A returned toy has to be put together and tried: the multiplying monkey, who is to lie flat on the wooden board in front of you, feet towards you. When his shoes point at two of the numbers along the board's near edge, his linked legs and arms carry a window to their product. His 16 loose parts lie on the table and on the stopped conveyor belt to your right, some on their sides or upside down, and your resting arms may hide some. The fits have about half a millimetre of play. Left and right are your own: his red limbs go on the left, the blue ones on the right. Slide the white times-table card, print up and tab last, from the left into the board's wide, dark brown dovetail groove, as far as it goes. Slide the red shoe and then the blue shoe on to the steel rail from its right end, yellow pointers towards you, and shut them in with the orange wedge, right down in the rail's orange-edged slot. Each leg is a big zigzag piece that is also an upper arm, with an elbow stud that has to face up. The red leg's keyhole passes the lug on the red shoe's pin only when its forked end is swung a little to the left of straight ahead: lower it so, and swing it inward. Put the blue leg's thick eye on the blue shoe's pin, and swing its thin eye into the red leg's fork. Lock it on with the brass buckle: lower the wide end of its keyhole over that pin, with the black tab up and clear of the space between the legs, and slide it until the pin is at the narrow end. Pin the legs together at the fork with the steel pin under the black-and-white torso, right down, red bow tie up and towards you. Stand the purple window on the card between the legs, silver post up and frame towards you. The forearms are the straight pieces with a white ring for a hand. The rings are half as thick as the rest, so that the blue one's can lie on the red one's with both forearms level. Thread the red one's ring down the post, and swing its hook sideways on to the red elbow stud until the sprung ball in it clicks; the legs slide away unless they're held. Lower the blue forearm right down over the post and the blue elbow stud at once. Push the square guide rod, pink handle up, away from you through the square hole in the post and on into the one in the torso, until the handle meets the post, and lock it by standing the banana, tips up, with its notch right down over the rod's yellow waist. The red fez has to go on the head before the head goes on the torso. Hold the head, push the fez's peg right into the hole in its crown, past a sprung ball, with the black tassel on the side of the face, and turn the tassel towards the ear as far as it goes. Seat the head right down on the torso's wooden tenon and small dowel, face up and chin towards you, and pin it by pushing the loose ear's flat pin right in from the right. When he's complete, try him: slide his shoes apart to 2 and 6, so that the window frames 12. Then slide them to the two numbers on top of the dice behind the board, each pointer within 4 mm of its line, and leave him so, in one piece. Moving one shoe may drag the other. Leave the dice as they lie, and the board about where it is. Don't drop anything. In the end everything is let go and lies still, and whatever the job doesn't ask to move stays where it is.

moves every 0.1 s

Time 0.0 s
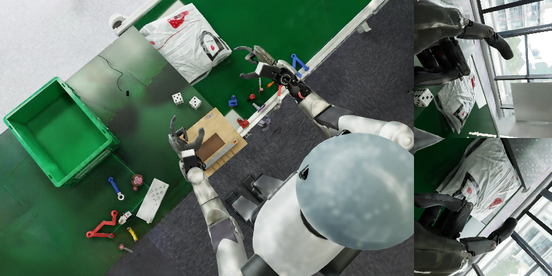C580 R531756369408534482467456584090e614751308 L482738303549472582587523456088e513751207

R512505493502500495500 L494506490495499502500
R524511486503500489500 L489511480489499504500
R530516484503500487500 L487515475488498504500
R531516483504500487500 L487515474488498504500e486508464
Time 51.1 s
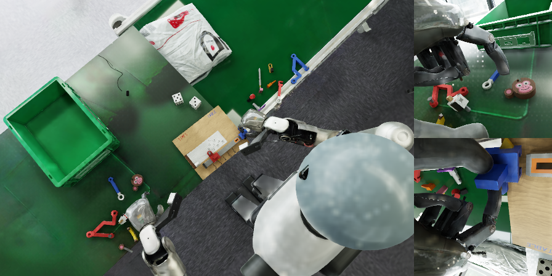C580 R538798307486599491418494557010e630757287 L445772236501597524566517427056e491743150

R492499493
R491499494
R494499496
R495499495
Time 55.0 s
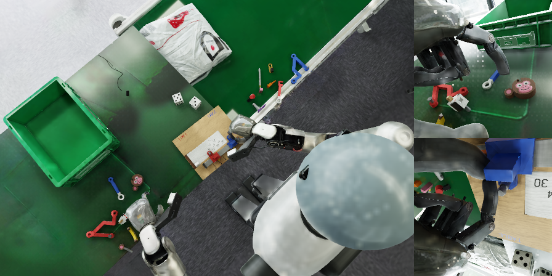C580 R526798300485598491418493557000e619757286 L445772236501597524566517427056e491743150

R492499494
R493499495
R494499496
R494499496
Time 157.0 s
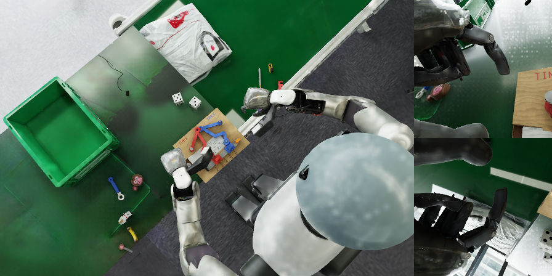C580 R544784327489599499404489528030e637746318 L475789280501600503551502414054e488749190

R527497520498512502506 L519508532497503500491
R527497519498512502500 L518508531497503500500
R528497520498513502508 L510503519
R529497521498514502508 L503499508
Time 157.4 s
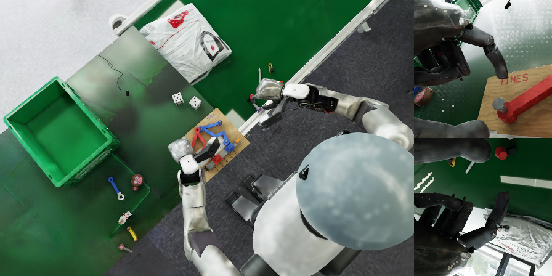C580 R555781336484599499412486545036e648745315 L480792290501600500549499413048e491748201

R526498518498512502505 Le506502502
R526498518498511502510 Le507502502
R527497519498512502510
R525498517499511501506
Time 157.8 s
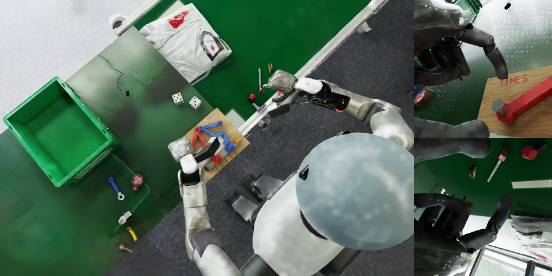C580 R565779344480598500422484560045e655743312 L480792290501600500549499413048e492749201

R515500508499507500500
R512500507499506501510
R512498509499506502510
R513499509499505501506
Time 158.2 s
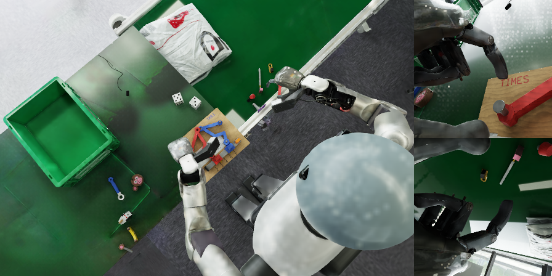C580 R570778348478598501428483567053e659742310 L480792290501600500549499413048e493749201

R510499507500504500500
R508499505500504500500 Le507502501
R507499504499503501500 Le507502501
R506500503499503500500 L502500500
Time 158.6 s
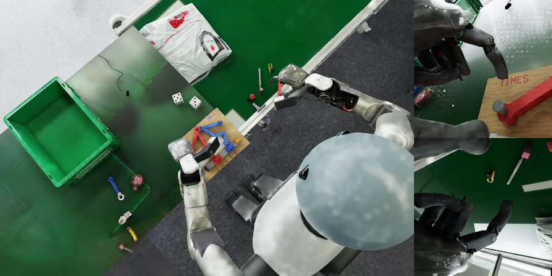C580 R572778351477597501431483570053e661741309 L480792290501600500549499413048e494749201

R506500503
R505500503500502500500
R505500503500502501500
R504500502
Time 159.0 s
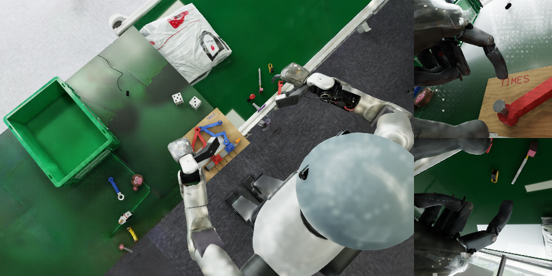C580 R574777352476597502433482572053e662741309 L480792290501600500549499413048e494749201

R503501501
hold
hold
hold
L500508500500501501489
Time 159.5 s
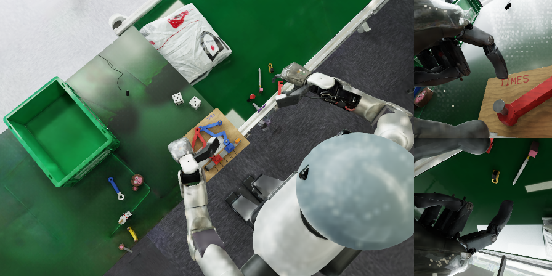C580 R575778352476597502433483572053e662740309 L480792290501600500549500413045e494749201

L500514501500501501489
L501515500
L501511501
L500507502
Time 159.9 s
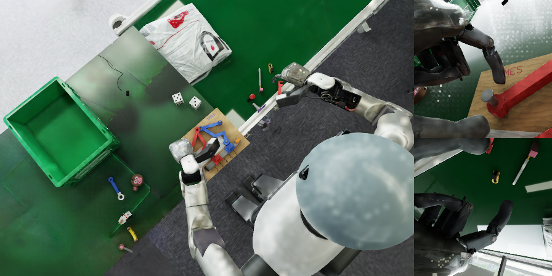C580 R575778352476597502433483572053e662740309 L480797290500600500548500412037e495749202

L499506501
L499505501
L500506500
L500506501
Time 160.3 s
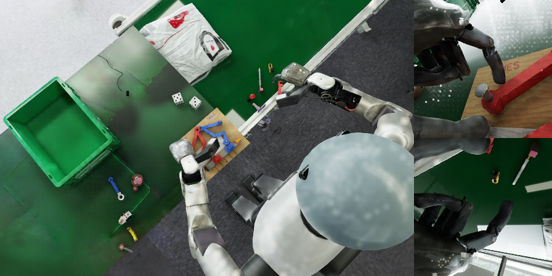C580 R575778352476597502433483572053e662740309 L480800290500600500548500412037e495749202

L500506501
L499504501
L499502501500501500466
L499500501500501500466
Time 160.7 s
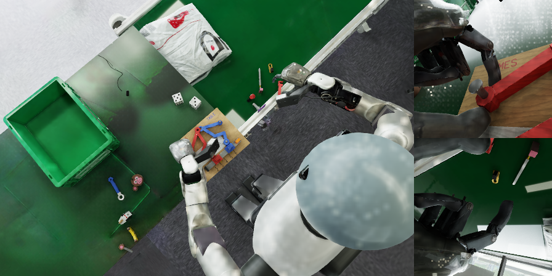C580 R575778352476597502433483572053e662740309 L480801290500600500548500412021e495749203

L500500500500500500483
L500501499500500500483
L500501500500500500484
hold
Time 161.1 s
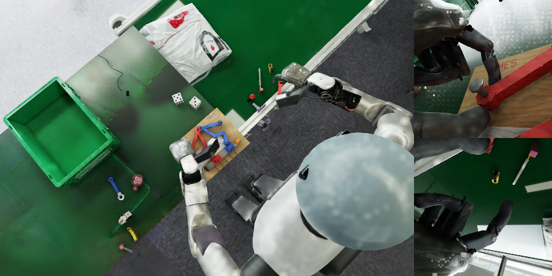C580 R575778352476597502433483572053e662740309 L480801290500600500548500412020e495749203

hold
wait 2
L501500502500503500490
L502500504500506500490
L502500505500507500490
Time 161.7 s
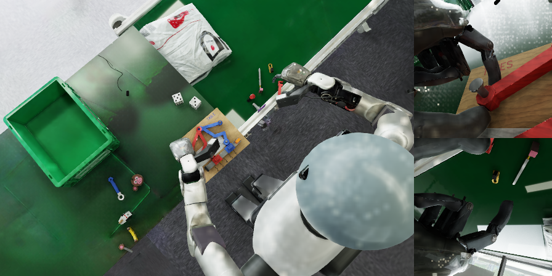C580 R575778352476597502433483572054e662740309 L480801291500600500543500410020e494748204

L502500505500507500490
L501500503500504500490
hold
hold
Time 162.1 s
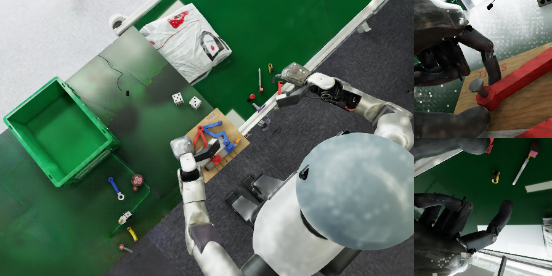C580 R575778352476597502433483572054e662740309 L481801292500600500539500408020e492747205

hold
L500500500500500501520
L500500500500500501520
L500500500500500500512
L500500500500500500505
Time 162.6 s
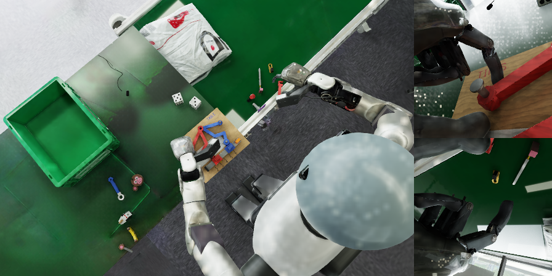C580 R575778352476597502433483572054e662741309 L481801292500600500538500408030e492747205

hold
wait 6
R499508508497508498500 L500491500
R499516515493515496500 L500482500
R496517517492517496500 L499473500
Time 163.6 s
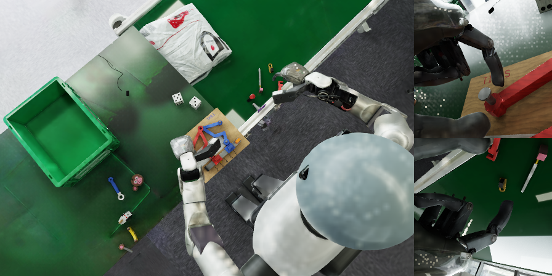C580 R575782356481598498444491582054e658744308 L481796292500600499538500408031e492747204

R495516519493517496500 L499470500
R494516519492517496505 L499481500
R494516518492517497505e462519491 L499494500
R494516519493517497507e458519489
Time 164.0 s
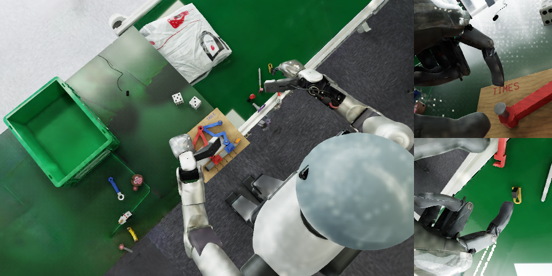C580 R575790365488599492466503594057e646749307 L481790292500600500538500408031e491747203

R492518516492517497506
R492517517492517497508
R493516518492517497506
R493516518492516496508e452504500
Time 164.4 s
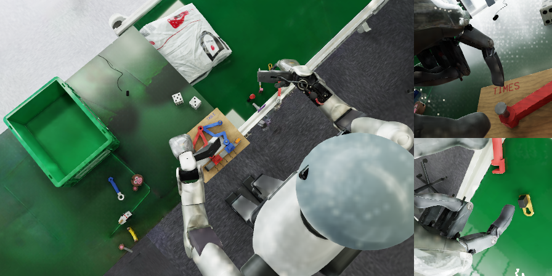C580 R575798373492598483491516598064e631753306 L481790292500600500538500408031e491747203

R493516518492516496507e445502498
R488508507495509500500
R488506506496508500509
R496510511495511498509
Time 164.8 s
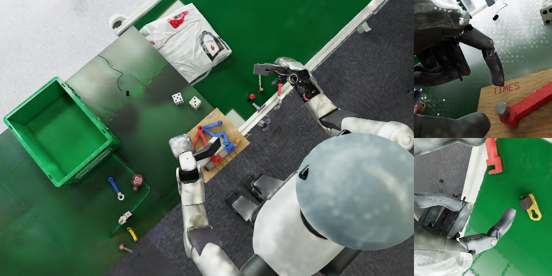C580 R574804377493597477509524597072e616752307 L481790292500600500538500408031e491747203

R493509511495510499505
R492503506497505500500
R494502505498504499510
R497505506498505499510e480493504
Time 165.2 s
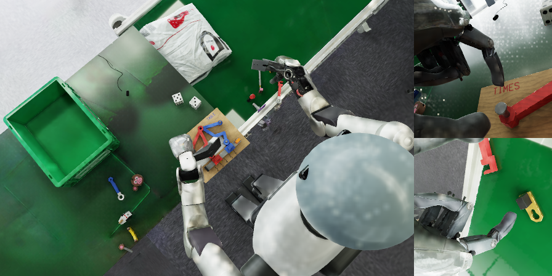C580 R574807381493596474519527594079e609750310 L481790292500600500538500408031e491747203

R495504505498505500505
R492502503498504500500
R496502504498504499500
R497502505498503499500
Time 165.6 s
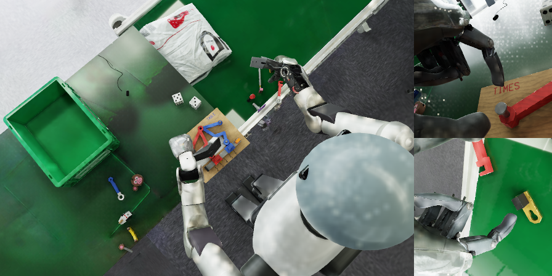C580 R573809382492595471525530592081e604747312 L481790292500600500538500408031e491747203

R497502505499503499500e487492506
R498501506499504499500e487492506
R494500501
R496499501
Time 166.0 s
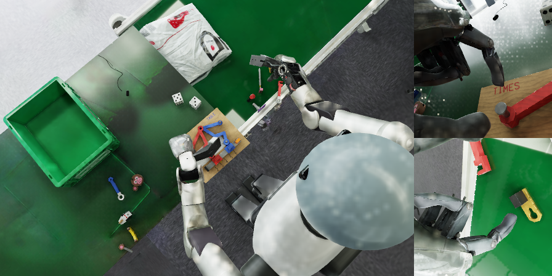C580 R573809384492595470529531590081e601745314 L481790292500600500538500408031e491747203

R498499500
R498499500
R498499500
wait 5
R498501501502504505500
R496502503504509510500
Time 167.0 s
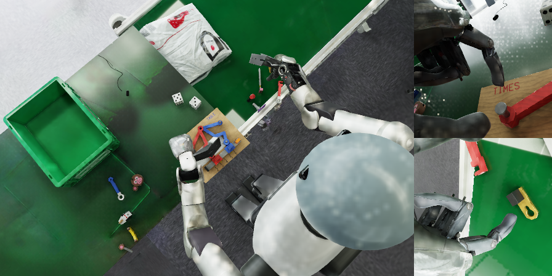C580 R572809385486595473531530590081e600745313 L481790292500600500538500408031e491747203

R496504502504511511500
R496505501504512511500
R496505501504511511500
R496506501504511511500
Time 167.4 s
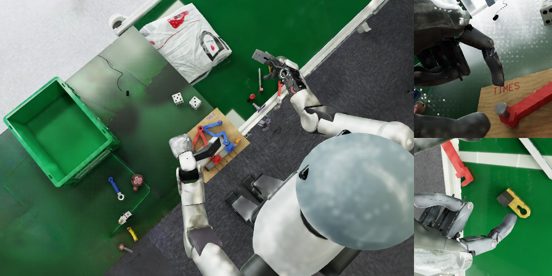C580 R570810386466593483542530586081e599746310 L481790292500600500538500408031e491747203

R498511500502506506500
R499515498
R501512500e498495507
R502508503
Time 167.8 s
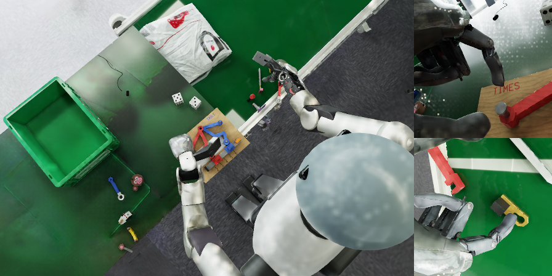C580 R570816386463592485543531585081e599746311 L481790292500600500538500408031e491747203

R498505501
R500504502
R504502497
R507500492
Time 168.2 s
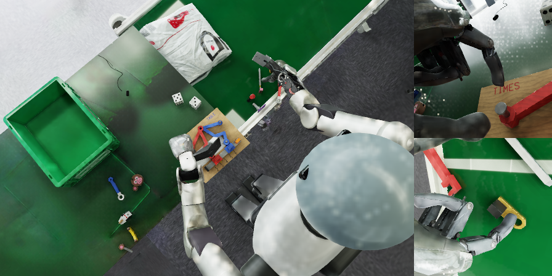C580 R570817385463592486543531585081e599746311 L481790292500600500538500408031e491747203

R507502486
R506503483
R506503484
R507503484
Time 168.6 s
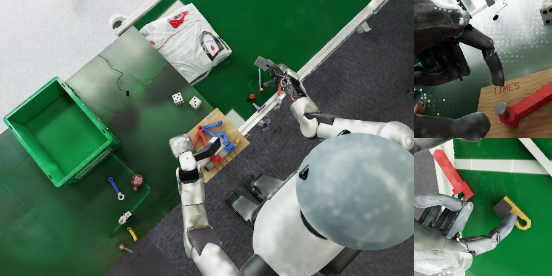C580 R572817380463592486543531585081e600749304 L481790292500600500538500408031e491747203

R507502484
R506502484
R506503484
R507503485
